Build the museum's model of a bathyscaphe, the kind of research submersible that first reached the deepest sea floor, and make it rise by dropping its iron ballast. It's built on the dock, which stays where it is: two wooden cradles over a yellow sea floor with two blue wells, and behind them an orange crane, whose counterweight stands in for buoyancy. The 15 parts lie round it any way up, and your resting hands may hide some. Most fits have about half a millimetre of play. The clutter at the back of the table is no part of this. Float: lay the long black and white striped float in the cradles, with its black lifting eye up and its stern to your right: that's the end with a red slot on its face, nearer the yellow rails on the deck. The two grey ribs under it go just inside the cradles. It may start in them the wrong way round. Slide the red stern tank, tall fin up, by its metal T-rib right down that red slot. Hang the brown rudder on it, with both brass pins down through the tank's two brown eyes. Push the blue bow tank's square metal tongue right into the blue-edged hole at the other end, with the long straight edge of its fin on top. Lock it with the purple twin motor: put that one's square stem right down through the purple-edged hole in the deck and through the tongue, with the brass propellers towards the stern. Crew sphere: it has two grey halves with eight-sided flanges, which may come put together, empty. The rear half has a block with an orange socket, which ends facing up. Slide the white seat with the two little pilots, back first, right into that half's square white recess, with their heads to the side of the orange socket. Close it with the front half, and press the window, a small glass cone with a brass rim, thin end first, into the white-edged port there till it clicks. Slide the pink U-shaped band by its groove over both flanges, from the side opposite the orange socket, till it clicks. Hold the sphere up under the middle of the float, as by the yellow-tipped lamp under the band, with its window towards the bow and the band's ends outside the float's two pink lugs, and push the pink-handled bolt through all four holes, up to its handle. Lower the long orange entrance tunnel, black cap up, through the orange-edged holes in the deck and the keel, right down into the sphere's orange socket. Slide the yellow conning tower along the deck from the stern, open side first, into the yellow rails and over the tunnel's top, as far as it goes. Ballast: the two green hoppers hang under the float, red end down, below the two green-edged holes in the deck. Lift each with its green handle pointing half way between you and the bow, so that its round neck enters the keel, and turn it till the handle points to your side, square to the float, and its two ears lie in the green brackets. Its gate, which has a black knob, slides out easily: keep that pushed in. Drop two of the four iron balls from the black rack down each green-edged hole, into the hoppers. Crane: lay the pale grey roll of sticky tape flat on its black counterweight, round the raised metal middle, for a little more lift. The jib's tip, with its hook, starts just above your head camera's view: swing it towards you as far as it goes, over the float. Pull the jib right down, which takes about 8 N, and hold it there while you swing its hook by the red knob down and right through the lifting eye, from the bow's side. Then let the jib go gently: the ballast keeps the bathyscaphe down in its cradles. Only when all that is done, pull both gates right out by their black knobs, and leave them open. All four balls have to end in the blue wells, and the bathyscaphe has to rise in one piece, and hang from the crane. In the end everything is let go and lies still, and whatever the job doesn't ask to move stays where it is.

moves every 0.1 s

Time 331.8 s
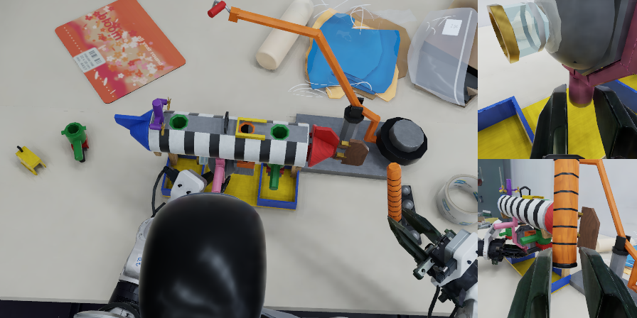C560 R559678328432480571573494568019e565690258 L499713361563512577577504437018e456707283

R488480514514495487500
R486481515514496484500
R485481515514496484500
R484482515515496483500e511491519
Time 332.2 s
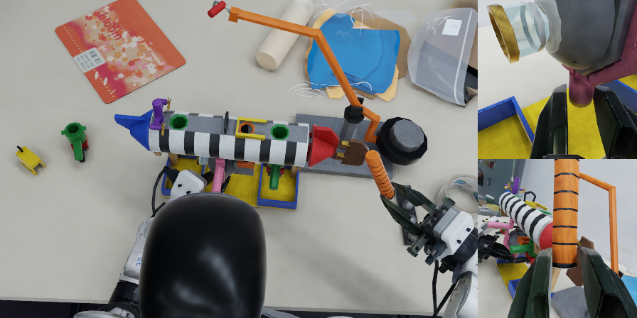C560 R555671333424482563565468569019e568689266 L499713361563512577577504437018e456707283

R484483515515496483500e511490519
R484484515515497484500
R485484515514497485500
R485485514514497484500
